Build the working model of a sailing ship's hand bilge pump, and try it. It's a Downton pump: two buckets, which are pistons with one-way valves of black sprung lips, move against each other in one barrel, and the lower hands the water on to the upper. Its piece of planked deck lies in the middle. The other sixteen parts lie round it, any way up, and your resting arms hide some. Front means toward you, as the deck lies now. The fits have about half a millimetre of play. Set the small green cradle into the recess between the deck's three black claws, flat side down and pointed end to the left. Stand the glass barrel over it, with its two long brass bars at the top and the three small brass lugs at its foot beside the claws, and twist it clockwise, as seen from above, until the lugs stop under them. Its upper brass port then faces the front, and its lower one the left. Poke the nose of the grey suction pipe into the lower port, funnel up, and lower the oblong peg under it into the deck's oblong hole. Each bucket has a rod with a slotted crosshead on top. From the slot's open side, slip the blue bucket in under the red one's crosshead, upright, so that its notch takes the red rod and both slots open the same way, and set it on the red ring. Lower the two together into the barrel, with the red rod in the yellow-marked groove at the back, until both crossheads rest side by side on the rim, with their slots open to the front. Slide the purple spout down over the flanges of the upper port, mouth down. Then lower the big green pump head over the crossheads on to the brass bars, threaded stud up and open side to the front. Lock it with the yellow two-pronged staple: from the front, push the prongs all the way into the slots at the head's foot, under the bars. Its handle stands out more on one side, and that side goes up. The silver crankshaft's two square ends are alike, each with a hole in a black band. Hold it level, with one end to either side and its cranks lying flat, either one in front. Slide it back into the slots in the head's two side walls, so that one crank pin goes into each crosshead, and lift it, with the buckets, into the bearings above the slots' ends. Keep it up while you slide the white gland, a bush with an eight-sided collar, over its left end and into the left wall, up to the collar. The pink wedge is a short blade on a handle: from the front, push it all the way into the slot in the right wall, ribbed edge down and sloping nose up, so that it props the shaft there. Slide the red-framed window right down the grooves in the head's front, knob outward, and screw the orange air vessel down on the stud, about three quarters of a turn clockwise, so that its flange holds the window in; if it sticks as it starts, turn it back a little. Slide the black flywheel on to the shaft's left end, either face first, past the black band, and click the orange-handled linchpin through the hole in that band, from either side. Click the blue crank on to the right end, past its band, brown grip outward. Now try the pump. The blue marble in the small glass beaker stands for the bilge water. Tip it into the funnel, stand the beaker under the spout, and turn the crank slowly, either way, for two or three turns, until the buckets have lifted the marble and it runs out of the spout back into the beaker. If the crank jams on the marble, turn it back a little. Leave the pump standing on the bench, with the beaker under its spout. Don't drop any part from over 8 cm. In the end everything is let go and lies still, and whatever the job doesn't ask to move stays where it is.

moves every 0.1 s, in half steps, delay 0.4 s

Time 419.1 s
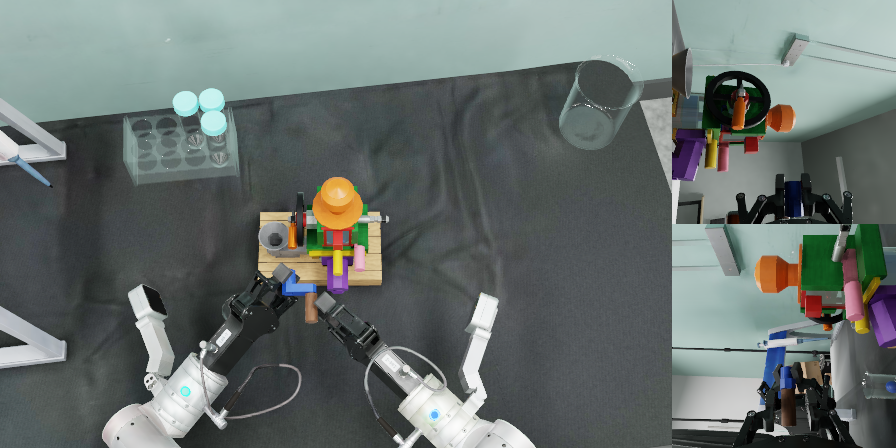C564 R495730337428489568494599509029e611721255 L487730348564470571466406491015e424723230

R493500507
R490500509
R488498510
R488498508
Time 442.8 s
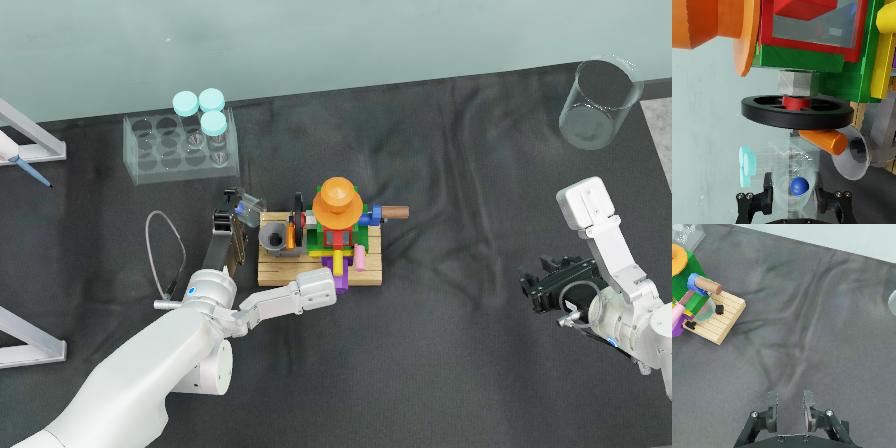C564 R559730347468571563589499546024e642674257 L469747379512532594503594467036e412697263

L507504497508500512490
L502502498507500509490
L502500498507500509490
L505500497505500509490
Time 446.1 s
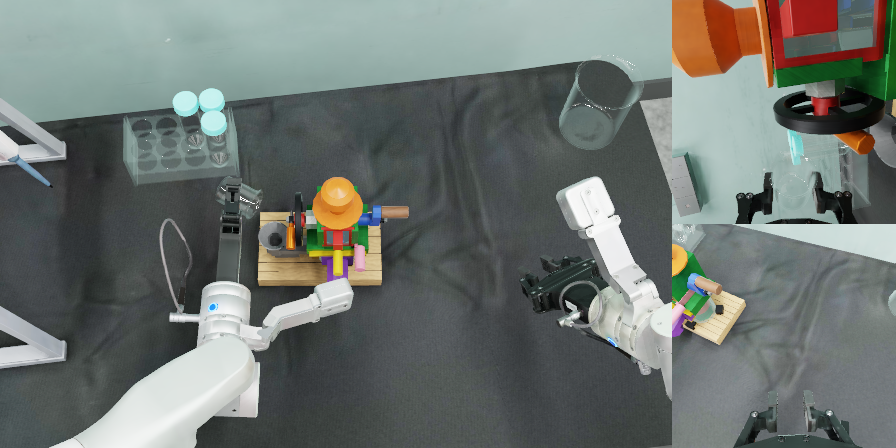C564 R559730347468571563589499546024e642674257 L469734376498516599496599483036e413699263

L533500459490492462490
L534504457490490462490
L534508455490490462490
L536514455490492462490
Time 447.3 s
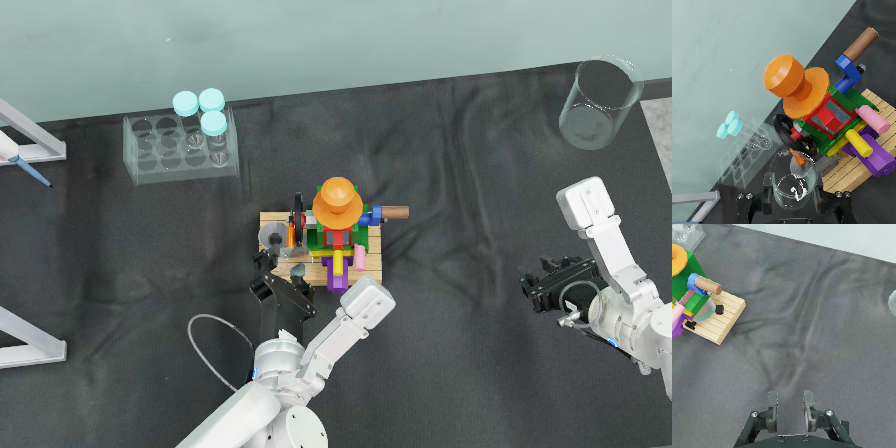C564 R559730347468571563589499546024e642674257 L486737352500538593571565474036e426722243

L532554467488490463490
L529558474488490463490
L528560480488490463490
L516538489494494479490
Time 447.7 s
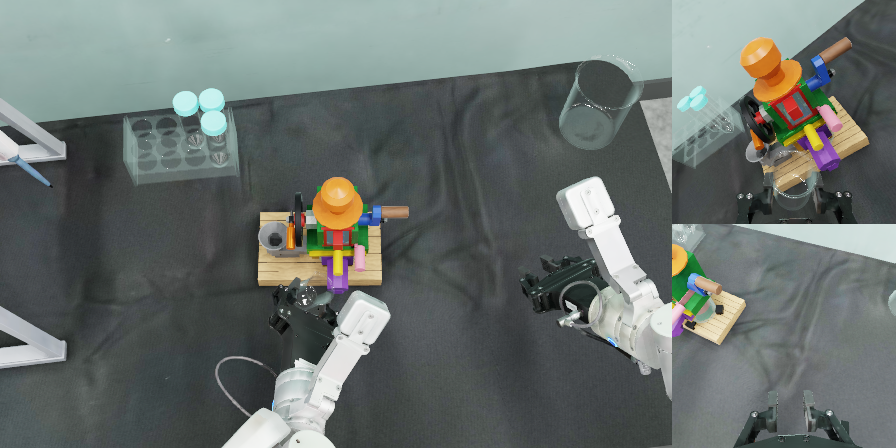C564 R559730347468571563589499546024e642674257 L494746345505544590588541475036e433728233

L513534496495494481490
L511536504494494479490
L510540504494494479490e509504497
L507524505496496485490
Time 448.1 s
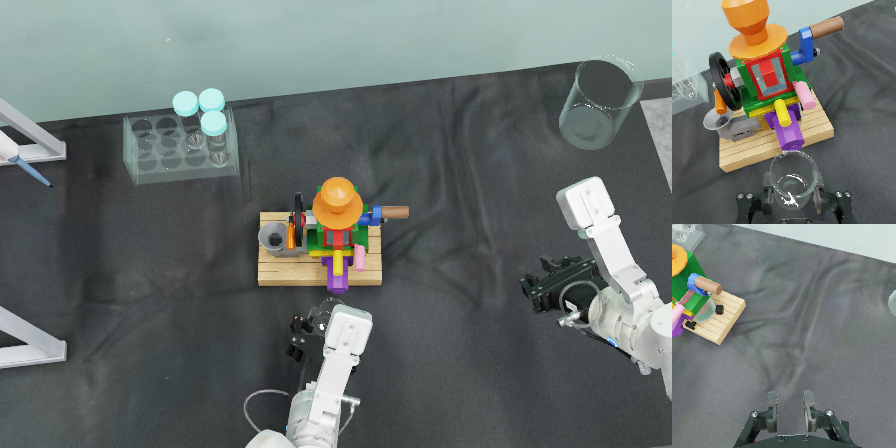C564 R559730347468571563589499546024e642674257 L499756341510548587596519479036e439731226

L503518509497498493490
L504512513
L501508516501500496490
L502508514
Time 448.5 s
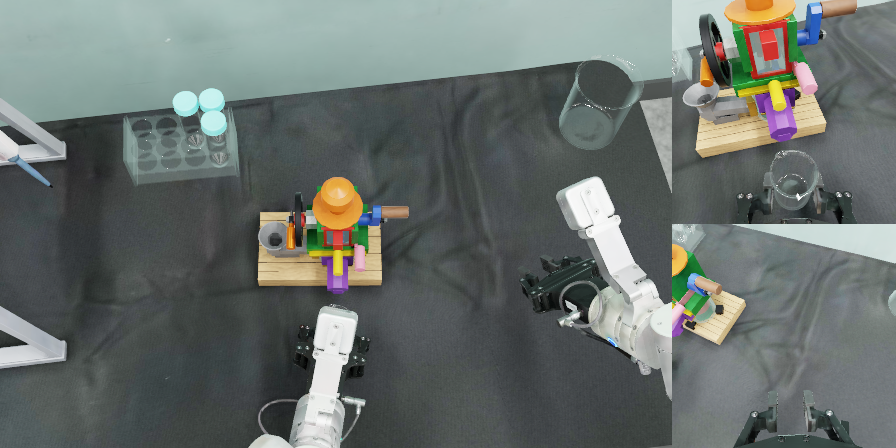C564 R559730347468571563589499546024e642674257 L500762342513550586598505483036e442732225

L502506514501500496490
L502506513
L502506513501500496490
L501502508
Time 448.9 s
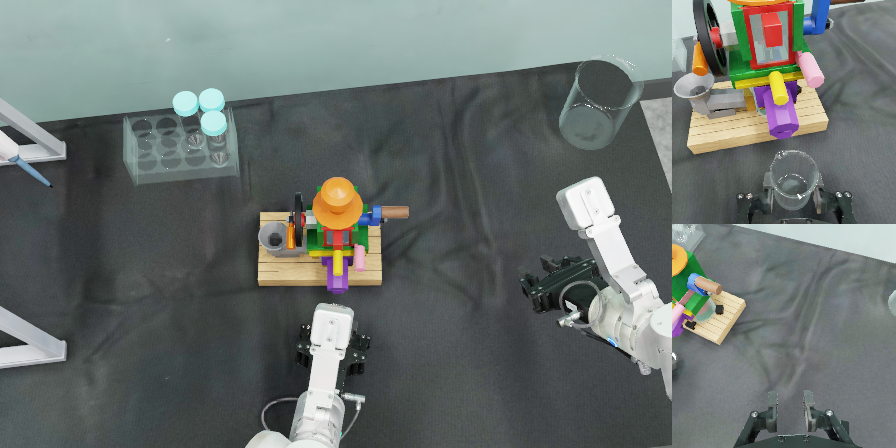C564 R559730347468571563589499546024e642674257 L501765344513550586598503483036e442732226

L501498504
L502496502
L504496503
L504496503
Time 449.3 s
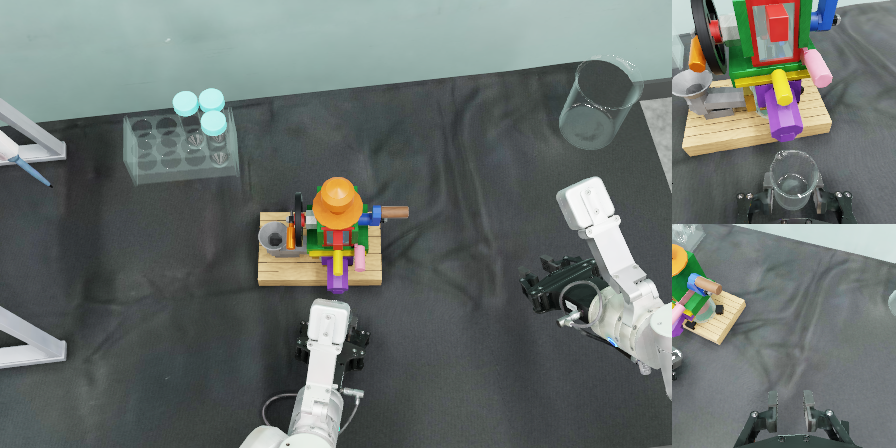C564 R559730347468571563589499546024e642674257 L501767346514550585599501483036e443732227

L502498502
hold
hold
hold
L501502504
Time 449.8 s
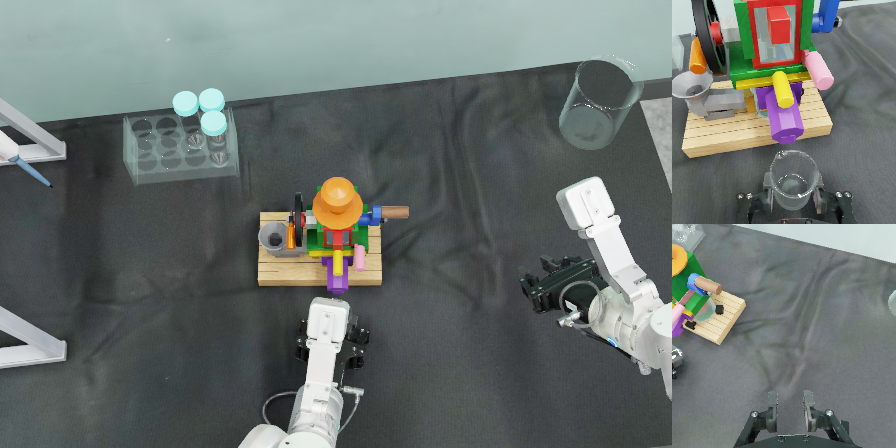C564 R559730347468571563589499546024e642674257 L501766346515550586599501483036e443732227

L501506508
L502506511
L502506513
L501502516
L501500520
L500498524
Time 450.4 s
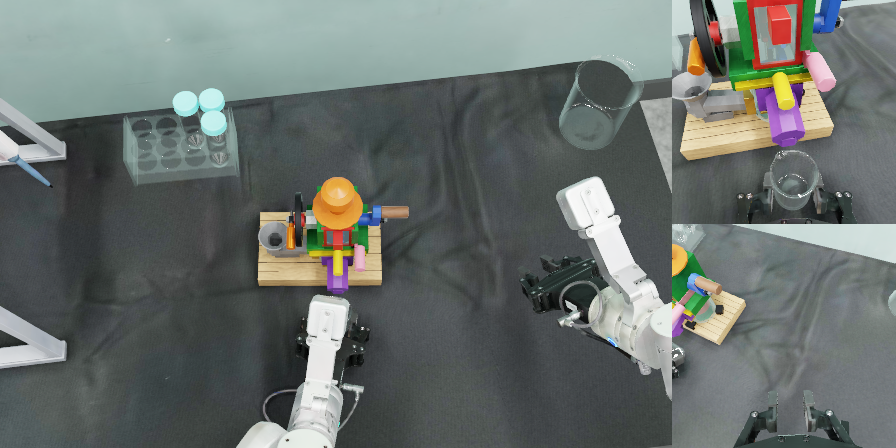C564 R559730347468571563589499546024e642674257 L501767347514550586599501483036e443732228

L498498522
L500500514
L500500512
L500500514
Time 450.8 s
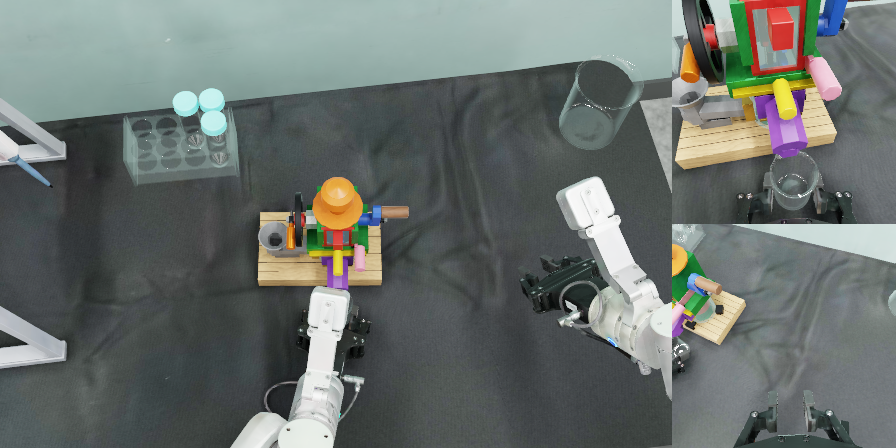C564 R559730347468571563589499546024e642674257 L501768351515549586598500483036e444733231

L499500516
L498500510
L499502506
L499504506
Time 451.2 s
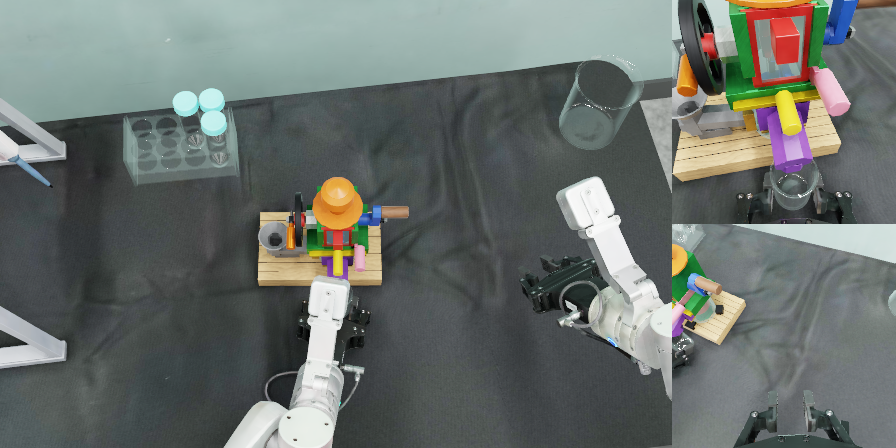C564 R559730347468571563589499546024e642674257 L501768354515549586598500483036e445733233

L499502506
hold
hold
hold
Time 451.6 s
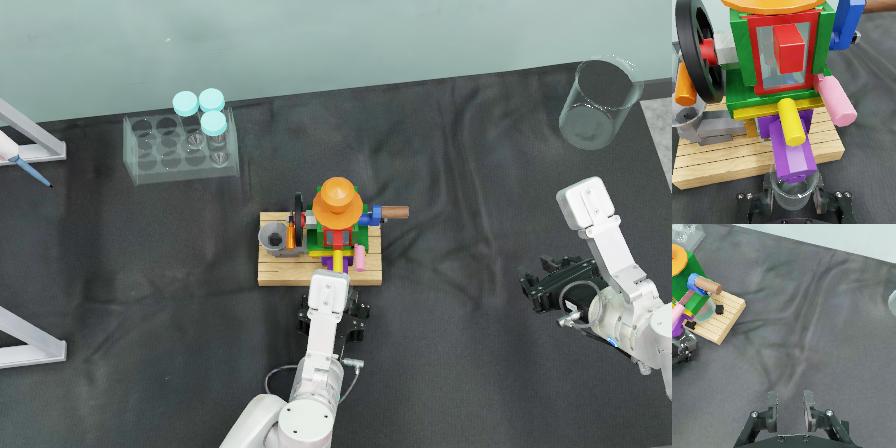C564 R559730347468571563589499546024e642674257 L501768355515549586598501483036e445733235

hold
L500502500498500500514
L500502500498500500507
L500502500500500500506
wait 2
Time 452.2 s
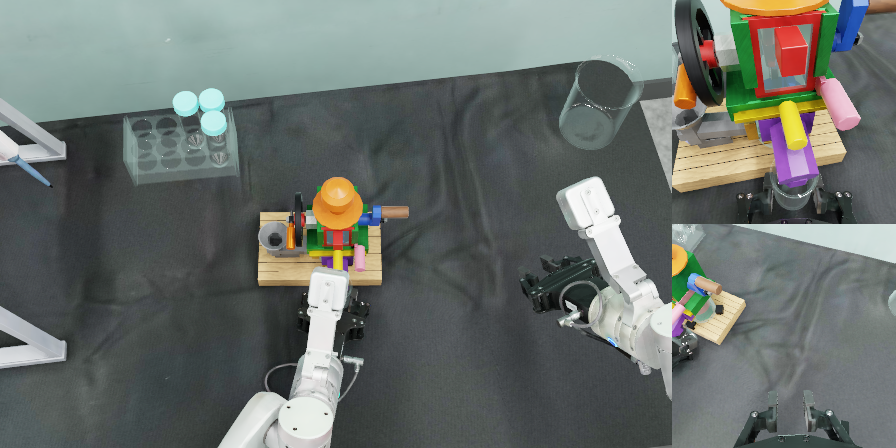C564 R559730347468571563589499546024e642674257 L501768356515550586599500483036e445733235

hold
R478494510499492492500 L497490481
R458490519499486482500 L496480465
R438474528500480476500 L491476456
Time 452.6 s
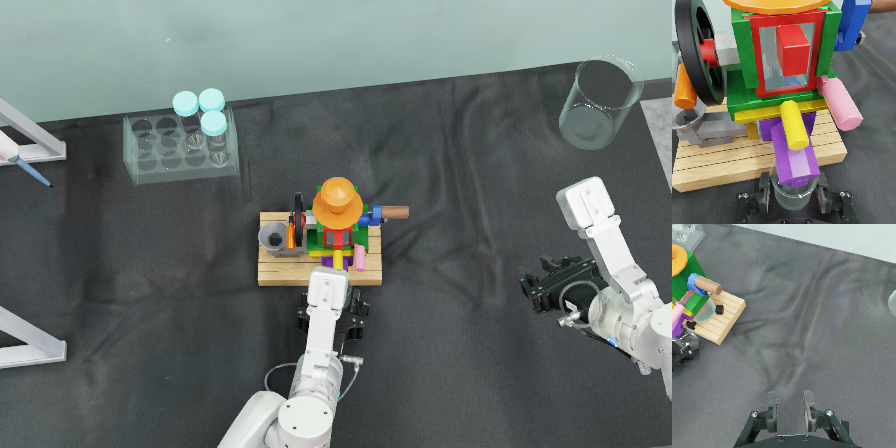C564 R559730347468571563589499546024e641675259 L501768356515550586599500483043e445733234

R432470529498476473500 L490476454
R434466529498474475500 L480468452496500501500
R441468524498476475500 L470462448492502501500
R460476518501484484500 L475466465
R463480516500484488500e472460546 L463466478493502503500
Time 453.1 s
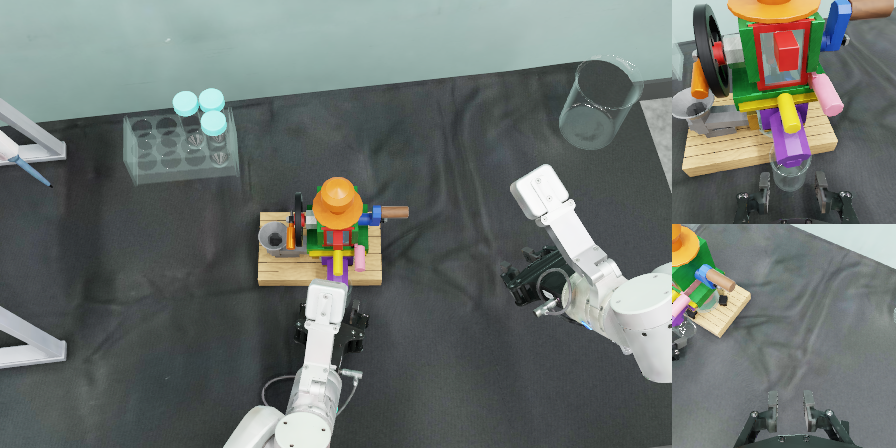C564 R551728351474578557581485557024e635679270 L500763349515549586598500483043e442732229

R467484515497482483500e470448548 L452462482489504502500
R468474521499482482500 L439448488493502503500
R466474519499482484500 L439452492491504503500e452476506
R467478517499482482500 L438454497489504504500e448474518
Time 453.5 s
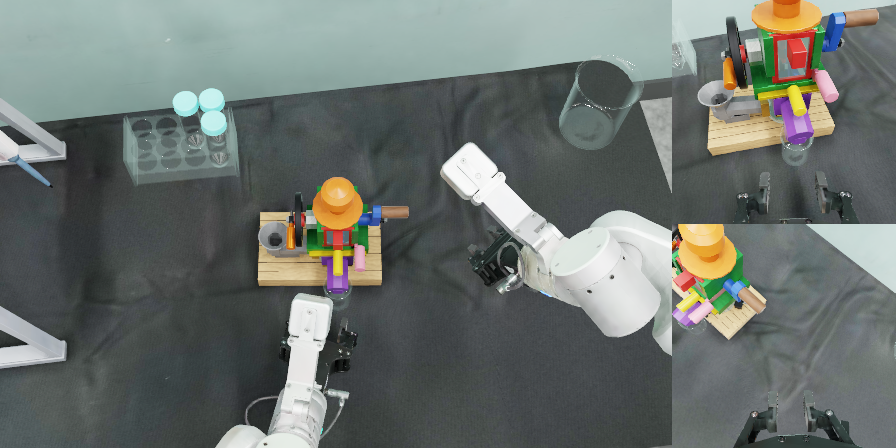C564 R543726353477583551570477568024e626678283 L495758340516555582598500481043e437730224

R470474519501482480500 L430450508493504507500
R470476519499480482500 L433450511495504505500
R470478519497480481500 L433452511493502503500
R472478520497482481500e445422523 L436452509493502503500e441456524
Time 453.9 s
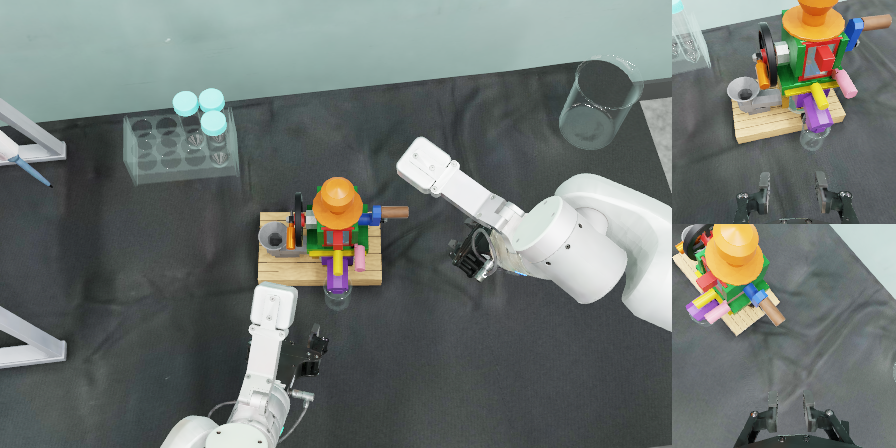C564 R537723356482587546557471577024e619667291 L484750338518562576597499477043e430727224

R470480519497478481500 L434450509495504503500e429442524
R470482521497476481500 L426450508495504507500
R475486516498482486500 L442460506495502505500
R472490520497480483500e422420503 L453464504e448444507
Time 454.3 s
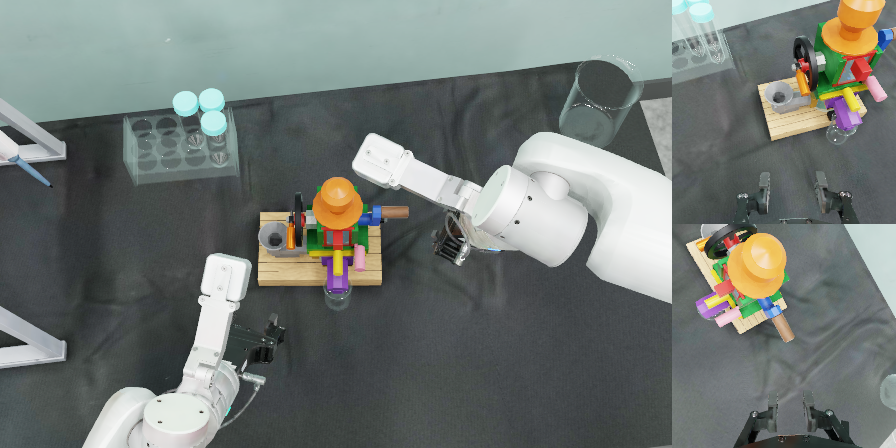C564 R531721358487590540542468585024e610652297 L473741339521567571597498474043e421721228

R468496521492474478500e398414501 L458468499498500502500e439430500
R484486524499482482500 L464480500
R486500522498484486500 L483490503
R485518516494480485500 L496498501e477466502
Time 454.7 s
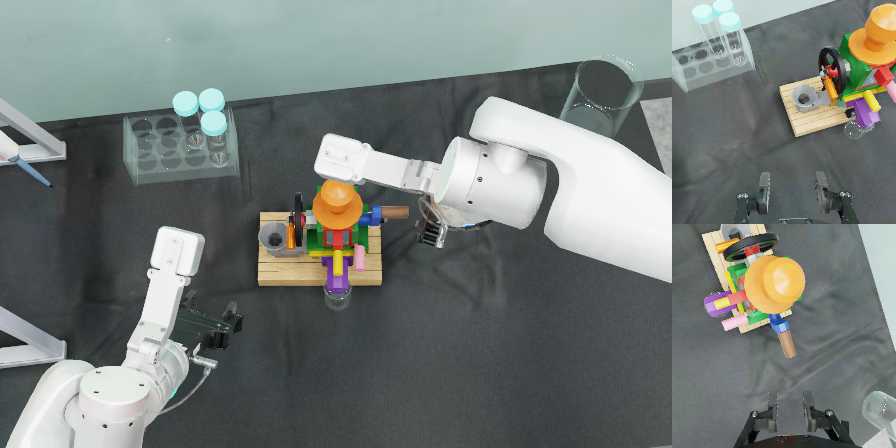C564 R525720360490594534525470592024e598641300 L462733339522570568596498472043e412713231

R483518515496482487500 Le471456503
R490514512497490491500 L492502499
R496516510499494496500e479504503
R499518504 Le479462505
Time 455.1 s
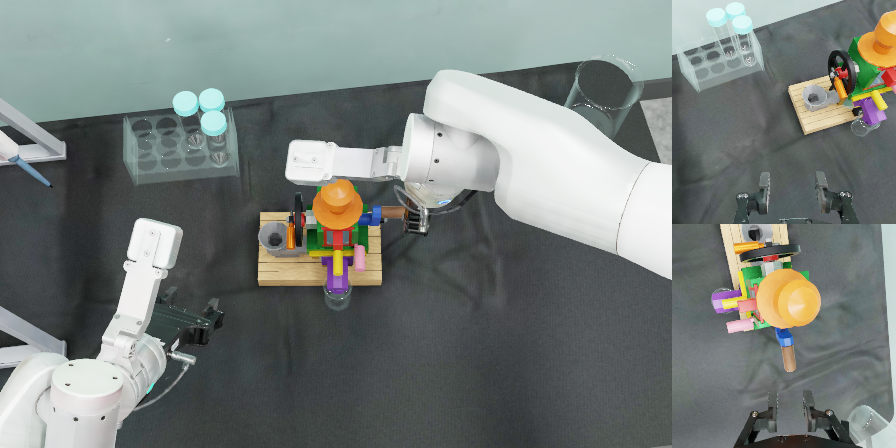C564 R522721364497596529507471595024e585632300 L459731339521570568596499472043e405705231

R500516502 Le475454506
R497516504498498498500 L496500501
R497516506
R497514504498498498500 Le485470504
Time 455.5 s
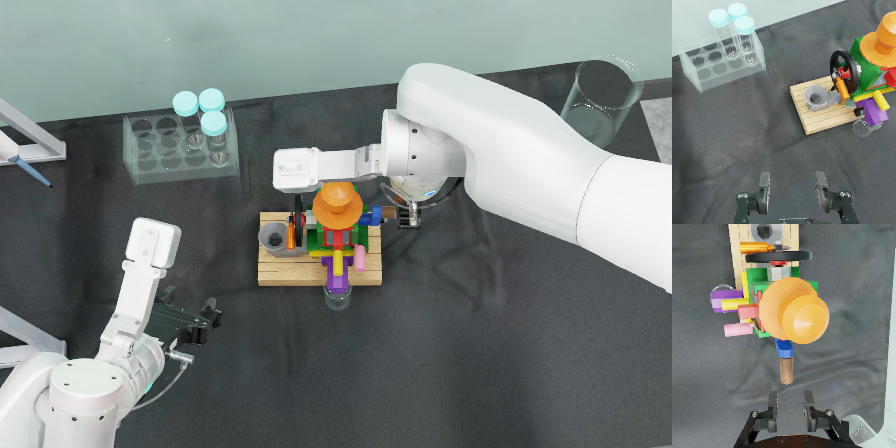C564 R520724366498596528501472596024e579632301 L458731339520571568596499472043e403701231

R500508502 Le485470504
R498504500e504510503 L494500501
Re506508503
R498502498
